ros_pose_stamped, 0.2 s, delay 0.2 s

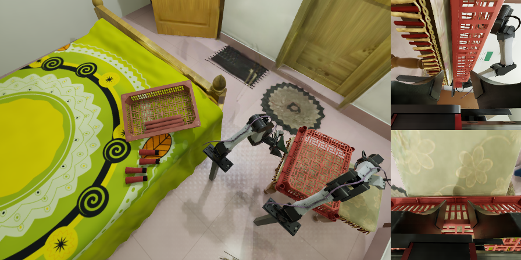R 430 -413 72, 10 -48 -87, -97 -24 2, 55. L 328 -38 29, 25 -97 -8, 4 -7 100, 70. Camera -429 23 1220, 34 35 -87, 72 -70 0
right_pose: {position: {x: 0.4300, y: -0.4133, z: 0.0724}, orientation: {x: 0.761, y: -0.596, z: 0.197, w: 0.164}}
right_gripper: {position: 0.0555}
left_pose: {position: {x: 0.3279, y: -0.0380, z: 0.0295}, orientation: {x: 0.726, y: 0.101, z: 0.077, w: 0.675}}
left_gripper: {position: 0.0704}

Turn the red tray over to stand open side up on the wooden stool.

right_pose: {position: {x: 0.4208, y: -0.3812, z: 0.0729}, orientation: {x: 0.761, y: -0.596, z: 0.196, w: 0.164}}
right_gripper: {position: 0.0559}
left_pose: {position: {x: 0.3288, y: -0.0380, z: 0.0293}, orientation: {x: 0.726, y: 0.102, z: 0.078, w: 0.675}}
left_gripper: {position: 0.0700}
